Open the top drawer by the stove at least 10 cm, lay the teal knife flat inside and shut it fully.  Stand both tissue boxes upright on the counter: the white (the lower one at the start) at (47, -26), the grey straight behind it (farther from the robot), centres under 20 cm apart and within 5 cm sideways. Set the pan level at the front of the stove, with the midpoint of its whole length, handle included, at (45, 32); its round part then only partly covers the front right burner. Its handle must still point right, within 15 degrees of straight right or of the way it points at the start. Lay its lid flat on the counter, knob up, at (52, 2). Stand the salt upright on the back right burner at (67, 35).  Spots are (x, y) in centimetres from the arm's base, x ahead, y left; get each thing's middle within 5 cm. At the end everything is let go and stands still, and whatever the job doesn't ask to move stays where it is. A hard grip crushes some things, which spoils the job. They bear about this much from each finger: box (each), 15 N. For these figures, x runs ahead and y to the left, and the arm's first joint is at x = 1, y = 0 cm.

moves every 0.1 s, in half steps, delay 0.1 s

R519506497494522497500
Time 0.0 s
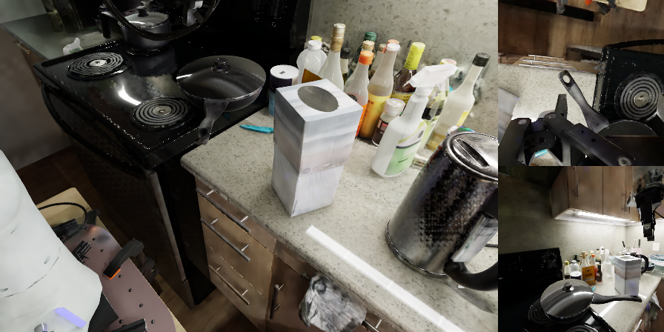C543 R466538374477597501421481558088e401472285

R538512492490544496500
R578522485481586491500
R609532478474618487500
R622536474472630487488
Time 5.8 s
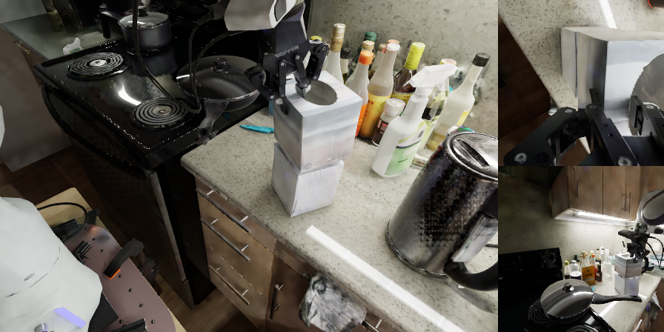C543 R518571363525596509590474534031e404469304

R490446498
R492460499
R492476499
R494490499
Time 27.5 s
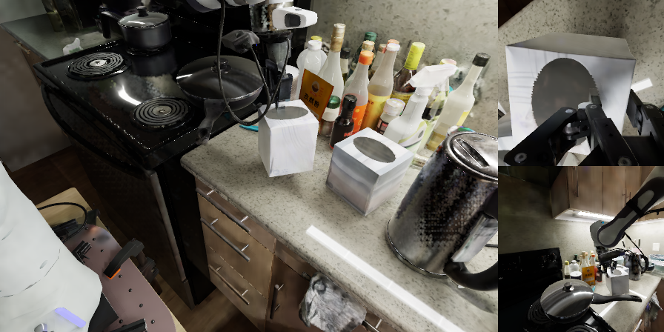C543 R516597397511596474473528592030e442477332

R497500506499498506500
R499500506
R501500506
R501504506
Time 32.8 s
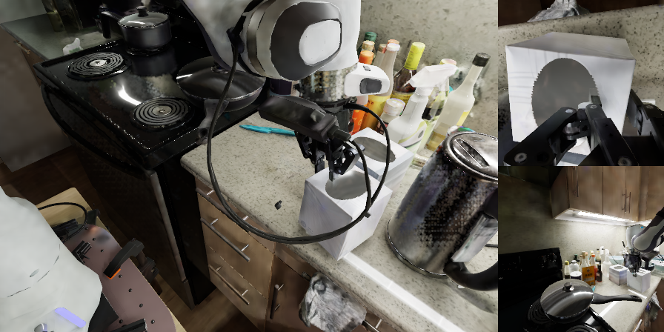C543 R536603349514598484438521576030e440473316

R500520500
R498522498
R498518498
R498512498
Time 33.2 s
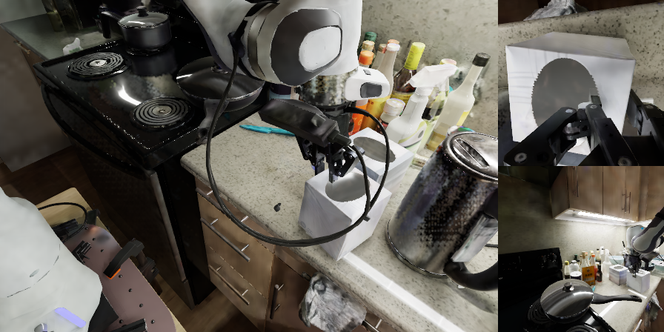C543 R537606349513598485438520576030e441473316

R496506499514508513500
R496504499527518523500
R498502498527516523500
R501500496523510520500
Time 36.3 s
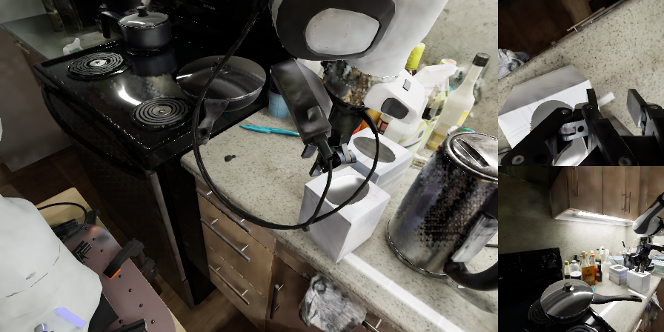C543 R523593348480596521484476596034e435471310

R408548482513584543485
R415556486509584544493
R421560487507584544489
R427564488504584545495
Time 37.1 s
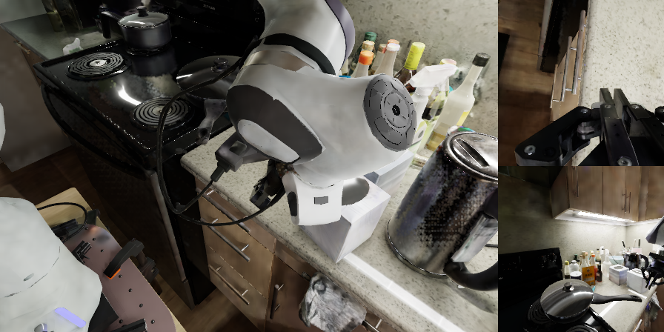C543 R503608349470580553563475574008e438471309

R443574486497580542492
R443574486497580540500
R445576487499580540500
R445576487500580538500
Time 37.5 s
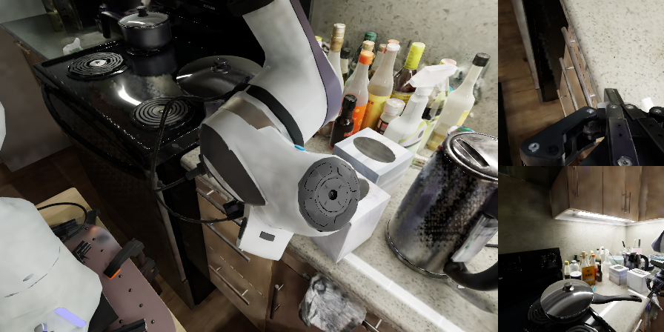C543 R495619351479571567592490539000e443473310

R449576489502578539500
R449578491504576537500
R452580498508572536500
R452582506510570534500
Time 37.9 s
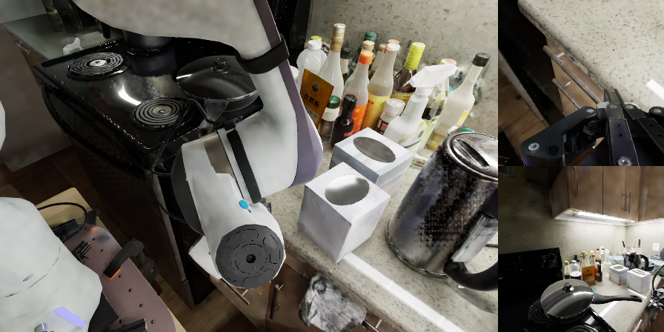C543 R491627353494565576600503505000e448476312

R456586521515566531500
R461588528517562529500
R467582527516550525500
R472574524513538520500
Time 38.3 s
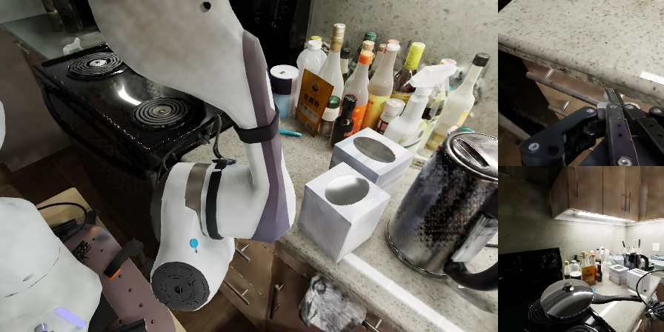C543 R488636359514557581595517472000e459482317

R478554510506524515500
R484538501502514513500
R485522493498506510500
R483512491499504508500
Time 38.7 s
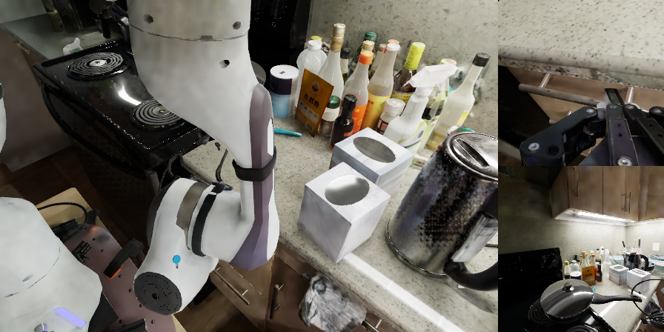C543 R488643362521553582589523462000e468489321

R482508489499502508500
R479506490499502508500
R479506490497502508500
R479504492497500506500
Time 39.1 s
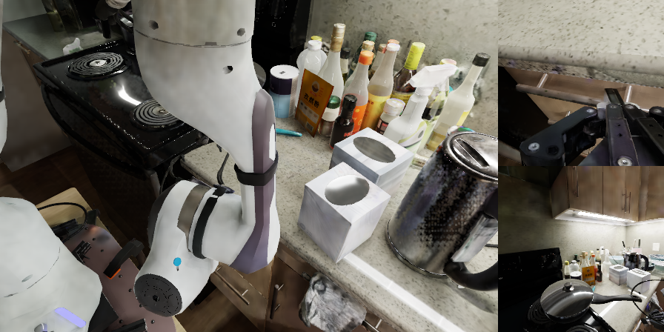C543 R488644362522553582589524461000e469490320

R483504493
R490500496
R496500497
hold
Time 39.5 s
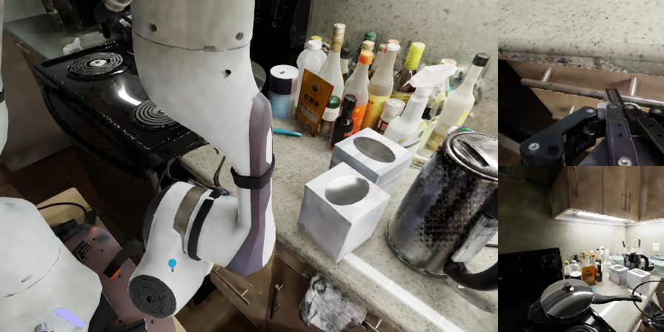C543 R485645361521555581588525460000e470490320

R502496500
R502496500
R502496502
R502496502
R502496502
R502496502
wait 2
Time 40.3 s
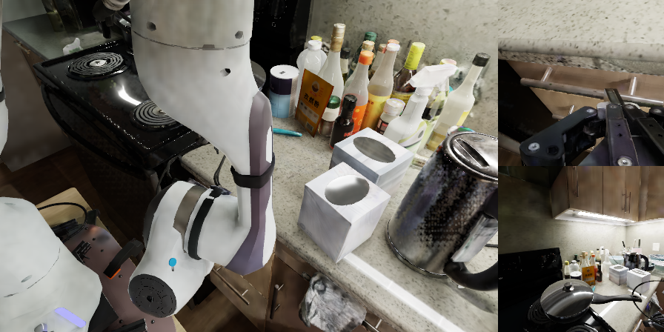C543 R486645361521555581588525460000e469490320

hold
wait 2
R506520527502500498500
R511538553505500497500
R519550570505500495500
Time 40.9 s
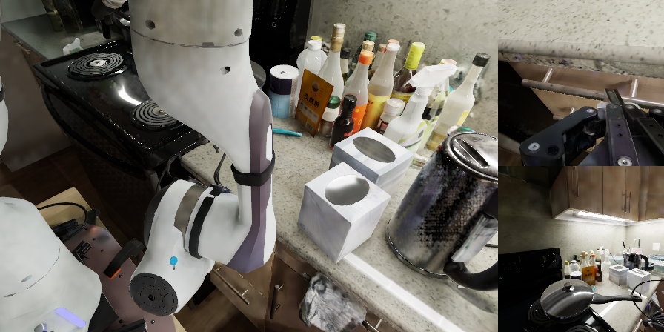C543 R486644362520554581589525461000e469490320

R522562575505502495500
R517558556
R513548533
R513534516
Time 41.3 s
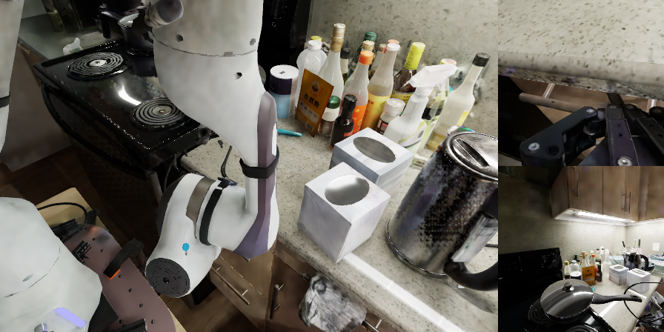C543 R487649372519553583589526462000e473495325

R515526507501504494500
R503526492489504504500
R493528483479502517500
R478530472462502532500
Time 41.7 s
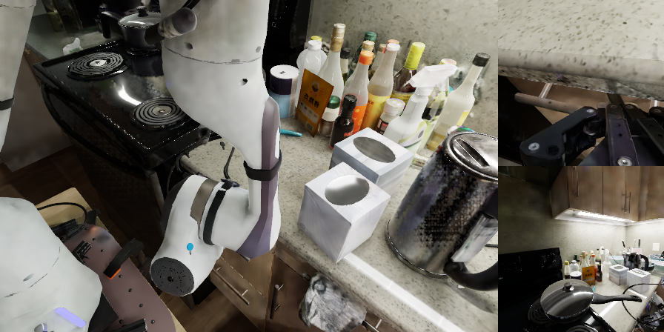C543 R487651372519554582588527462000e473496326

R469524466452502545500
R452526447445500548500
R436528432445500548500
R430528425452500543500
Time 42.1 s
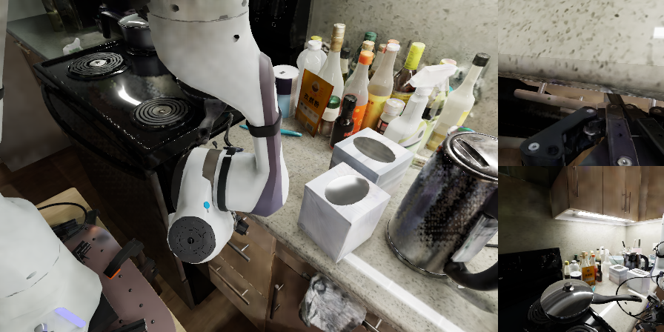C543 R484652369505574567581536454000e466490329

R426528423457500537500
R419528415466500531500
R409528405471500528500
R403528400474500524500
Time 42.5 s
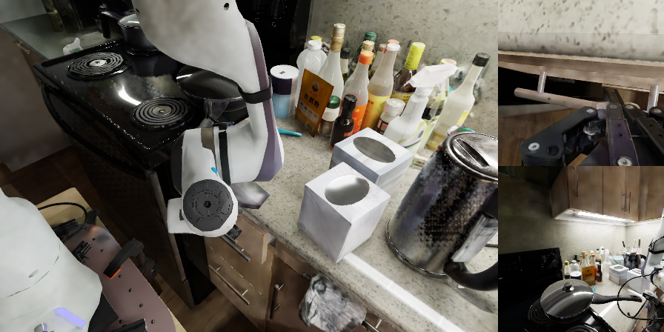C543 R479653363494583555576539448000e461487330

R400528396476500522500
R400526398483498517500
R399522400488498512500
R408518409494498509500
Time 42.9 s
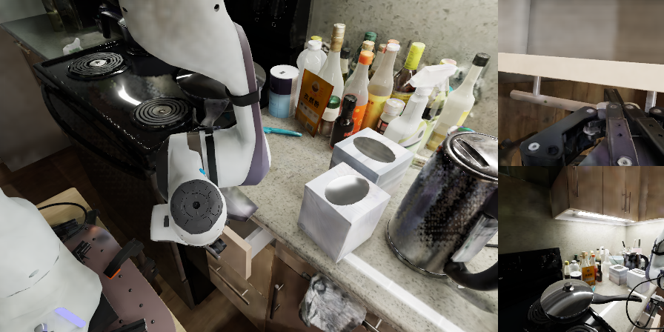C543 R468654351488588546572540444000e460486329

R414512419497498506500
R435510440
R454506462
R469506479
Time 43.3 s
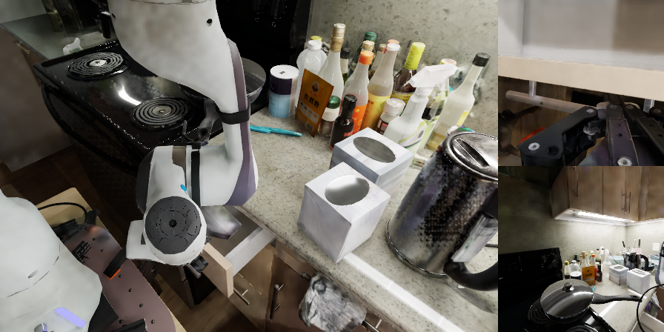C543 R461655342485589544572540443000e461486328

R479504490
R481504493
R483504493
R483504493
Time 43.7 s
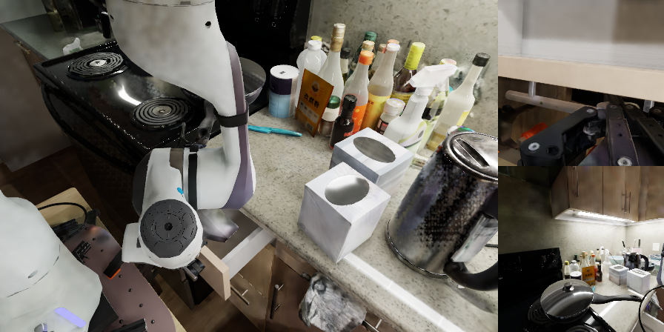C543 R459655341485589543572540443000e461486327

R483504493
R483506493
R485506495
R490506496
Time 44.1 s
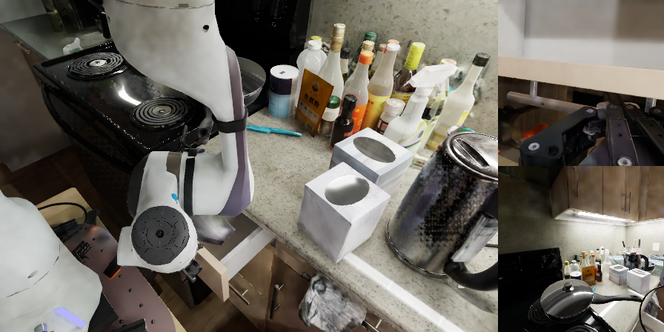C543 R458655341486588545572541443000e461486327

R494506499
R500506500
R502504500
R502504500
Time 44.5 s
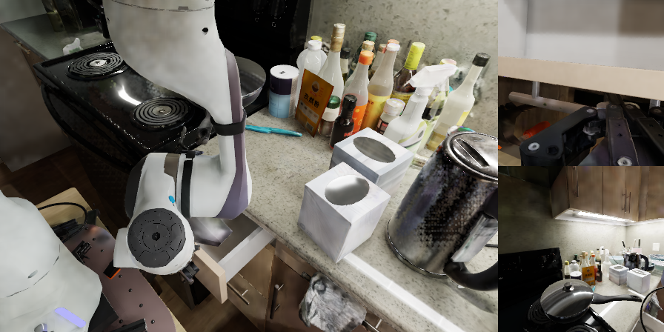C543 R457655340485588545572541444000e461486327

R504504501
R504504501
R504502501
R506502501
R506502501
R504500501
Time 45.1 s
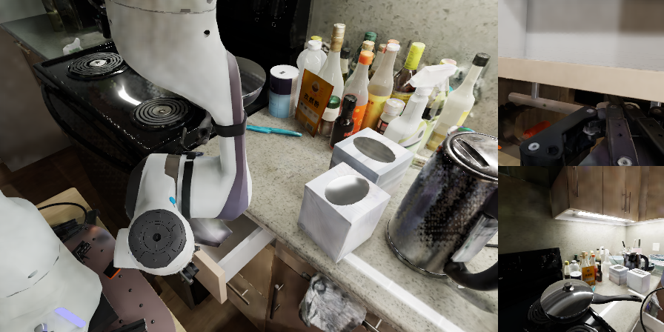C543 R457656340485588545571541444000e462486327

R504500501
R504498501
R504498501
R509478483500498502500
R512460464501498504500
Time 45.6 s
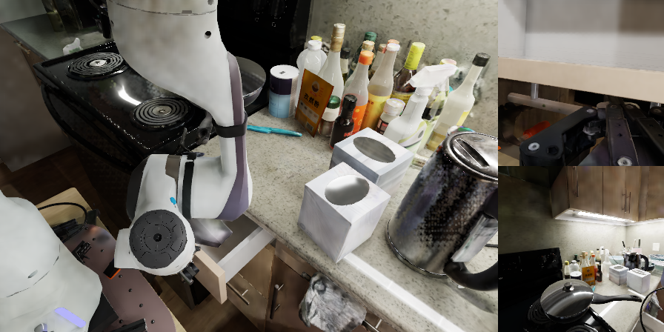C543 R457656340485588545572542444000e462486327

R524430451506498515500
R534406445508500522500
R536390453512502524500
R534384467514502527500
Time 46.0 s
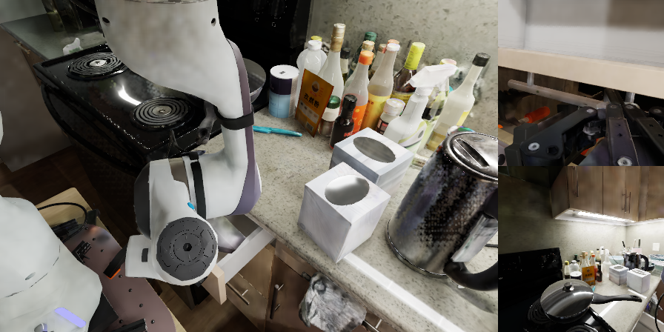C543 R461651333475586545571548448000e459483321

R532392493515498519500
R527406511514494511500
R528422539518470491500
R531432558523446473500
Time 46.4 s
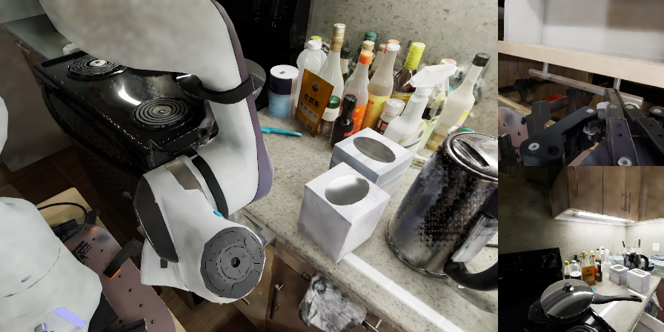C543 R467638330467581548570556455000e449476311

R536438573530422456500
R538442586535404447500
R539446592536394443500
R539448592536390441500
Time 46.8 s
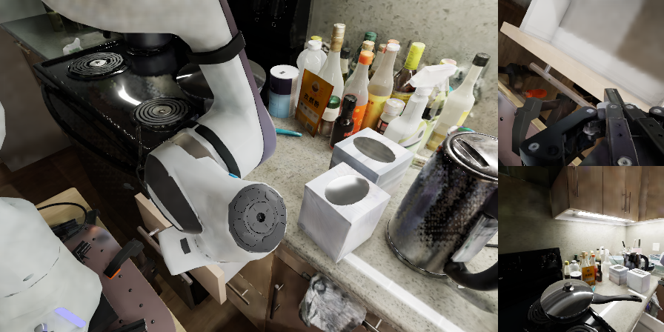C543 R473632339466582546592539497000e442473312

R541452590535388439514
R542456586535388439500
R544458585533386439500
R544460585531384438494
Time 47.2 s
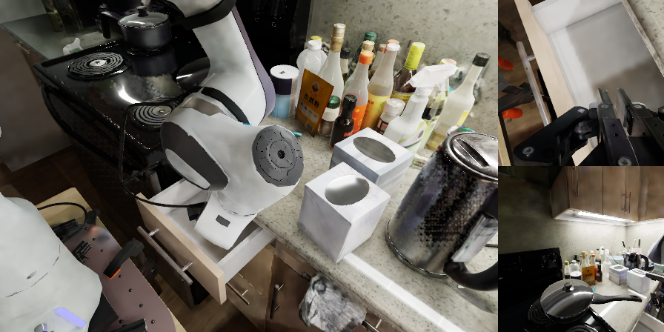C543 R479628350467585542587510547014e439472314

R546462587528384440500
R548464589526382440500
R548464589524382441507
R549466592524380443507
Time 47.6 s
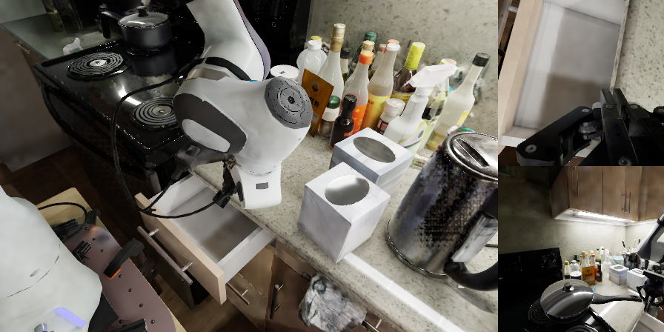C543 R487624362472589536544478587008e438472316

R549470592522378445508
R553474592518378444500
R555480595515378446506
R555482596511376447500
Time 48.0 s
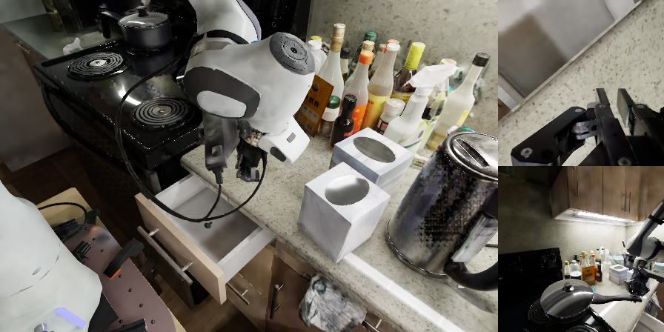C543 R495619376480593530469465588017e438473320

R555482596509376449507
R556482599506374450500
R558482599502374452506
R560482599500374451500
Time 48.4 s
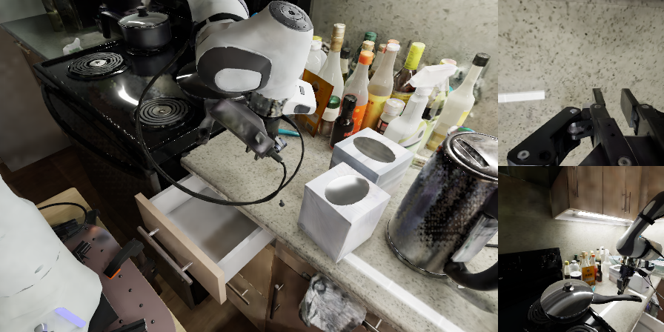C543 R502617387487596524420476555024e440474324

R560484599496374453506
R558484601494372454500
R558484601487372457508
R560484601483372457500
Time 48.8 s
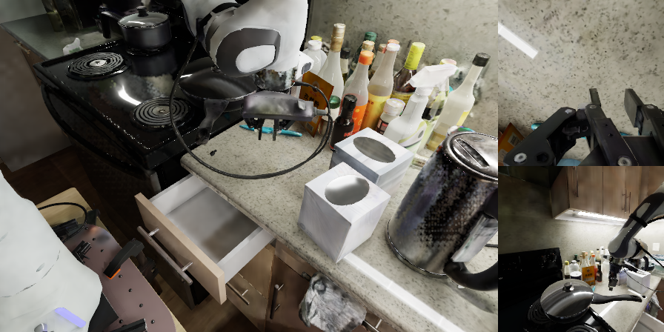C543 R512614402500599516401502486031e444478330

R560486599479374458500
R561486598476374459500
R559490593470378462500
R560492591466380464500
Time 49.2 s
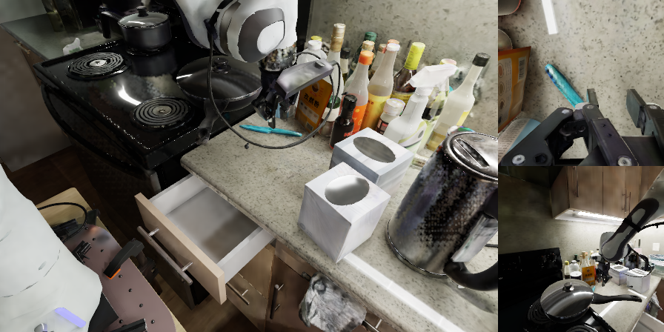C543 R520613415514599509432516429035e448482336

R550500573468402472500
R543506558471422477500
R532504536480452484500
R523500520485474491500
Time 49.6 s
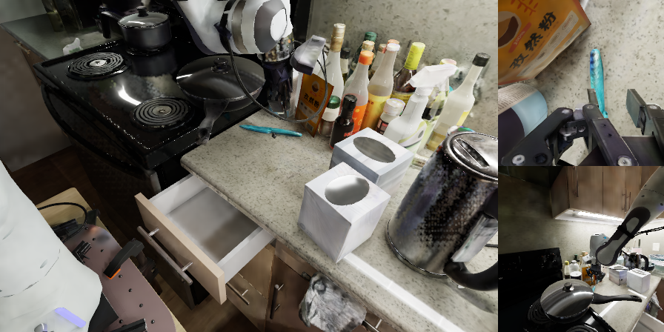C543 R524614424523597506469513406035e451486341

R516494511491490494500
R513488506493496495500
R510486504495498495500
R506486503494498497500
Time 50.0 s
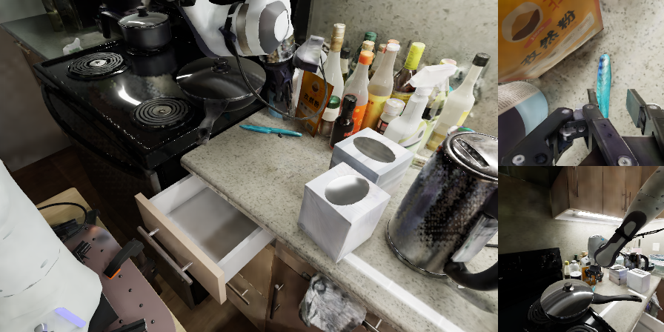C543 R526615425524597505476511404035e453488343

R504488503
R502490502
R502494500
hold
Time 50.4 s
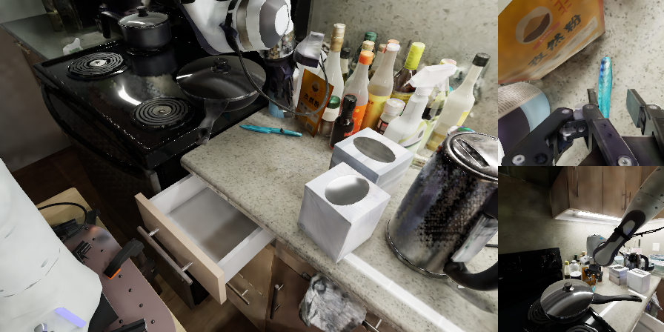C543 R527614426525597503477509403035e452488344

hold
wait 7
R498534498
R501568496
R503592496
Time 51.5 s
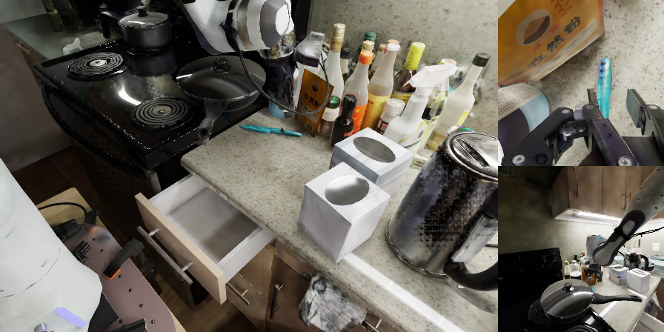C543 R527615425525597502477508403035e453489344

R504606503
R503586507
R504562511
R506532515
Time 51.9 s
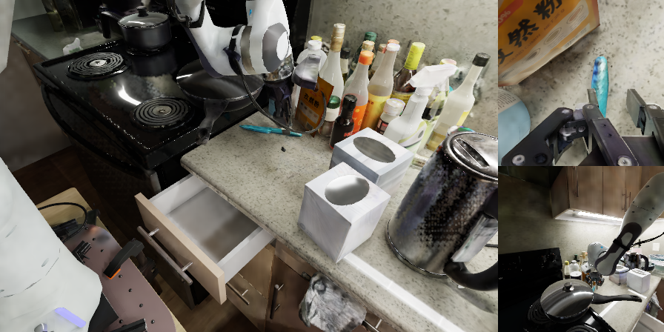C543 R526628423524597501477506403035e456494348

R509512516505502497500
R510506514
R508504514
R508506514505502497465
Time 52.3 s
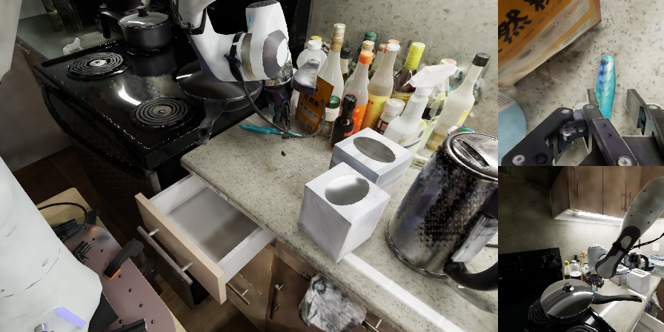C543 R526630424524597501477507403035e457495349

R508508514505502497465
R506508511502502498468
R505506507502500498479
R501484504502500500482
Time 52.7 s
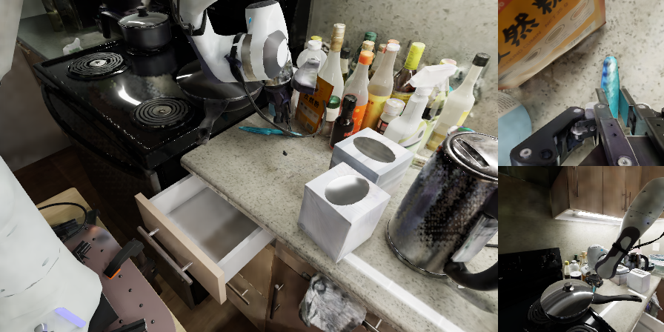C543 R527630425525597502477508403018e457496349

R502460502502500500482
R502434502500500500482
R498414500
R493424495
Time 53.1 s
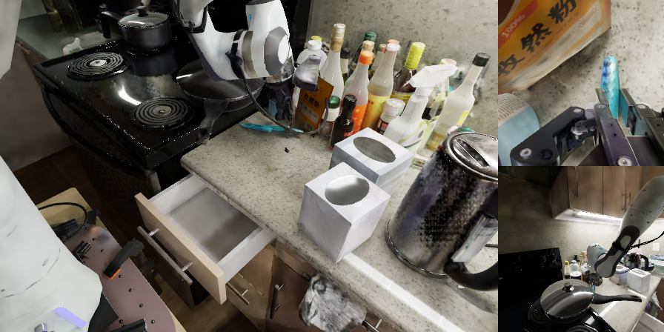C543 R528627426527596503476509403018e457495349

R487444492
R484468489
R482484487499500506490
R480490486499498508490
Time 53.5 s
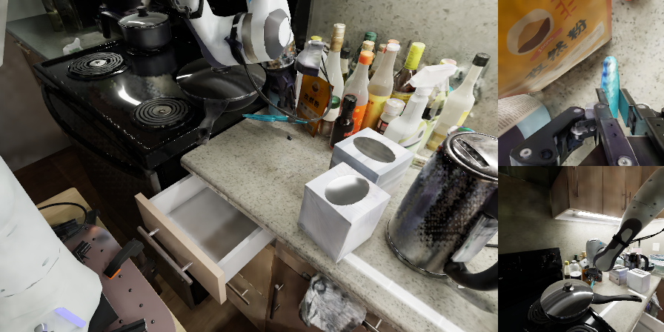C543 R529620427528596503476510403018e454492347

R482490489499498506490
R488490490
R493492493
R497494495
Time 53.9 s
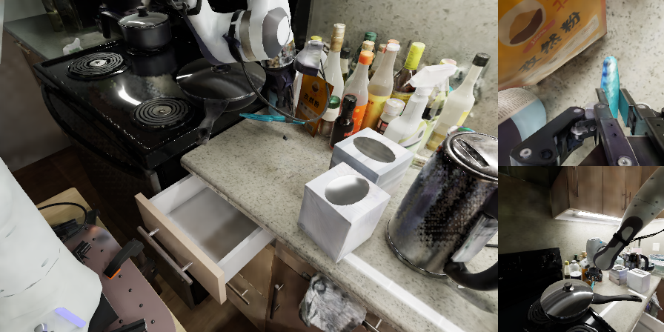C543 R527619425526597502477508403018e454491346

hold
hold
hold
R502504502
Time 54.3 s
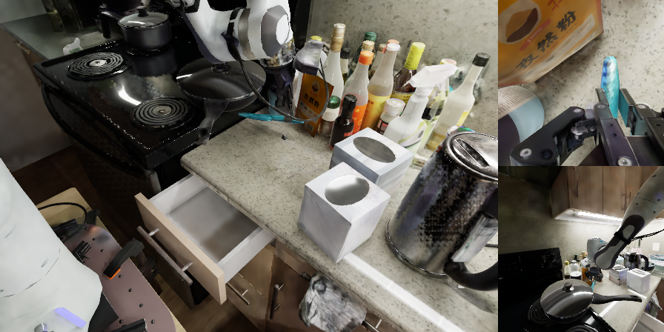C543 R527618425525597502477508403018e454490345

R502502502
R502502502
R502502502
R502502502
R502502502
R502502502
R488518474502508502490
R473534445501514506490
R441542382503524509490
R415540331505532509490
R402518311505536509490
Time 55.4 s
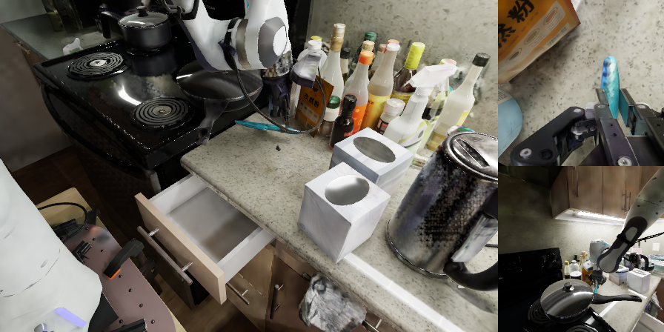C543 R523624417522598500470506405018e453489343

R396494310505538509490
R394476324505542509490
R394468334504546511490
R393468340504552511490
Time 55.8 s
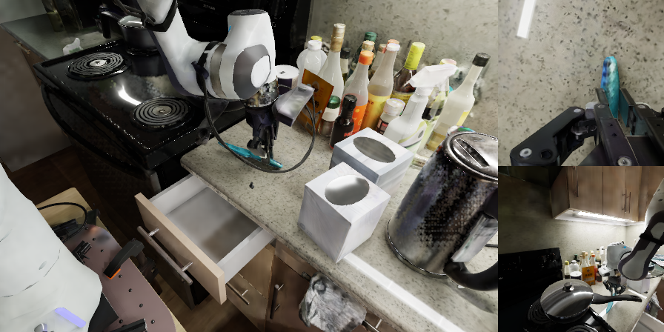C543 R507628387513599495450502413018e446480332

R395472344502558511490
R394478346500562510490
R396484348498566512490
R405490366496560511490
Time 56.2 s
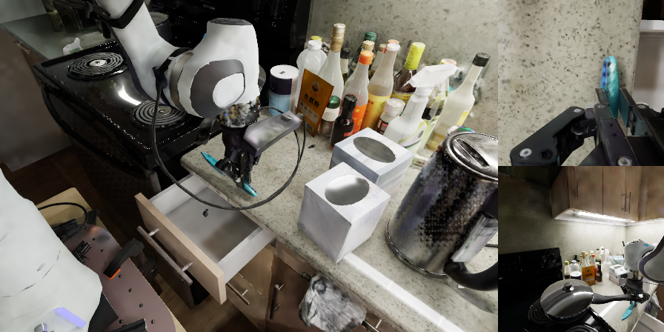C543 R492627364503600492427496431018e437473322

R417496382494556509490
R441510419495540505490
R461524445497528504490
R477546468497518504490
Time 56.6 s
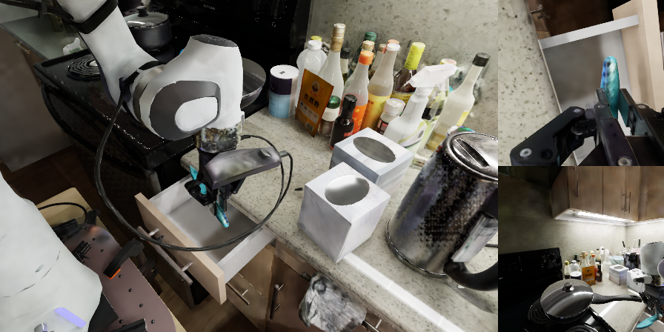C543 R481629350496599488415490448018e432471316

R487564480498512502490
R492584485497508504490
R494596485497504506490
R500592486497504504490
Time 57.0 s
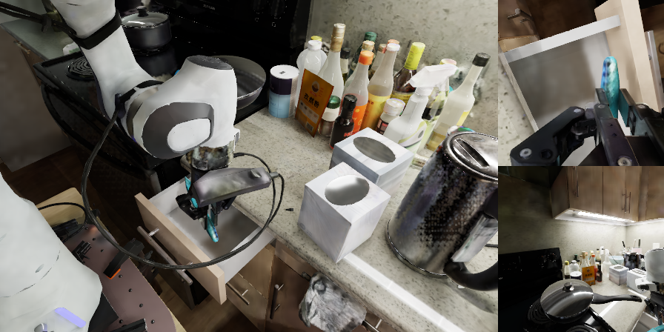C543 R476637346492599487413487453018e437473320

R508584489495506503490
R518564501497526495490
R525546510496544489490
R527534519496560485490
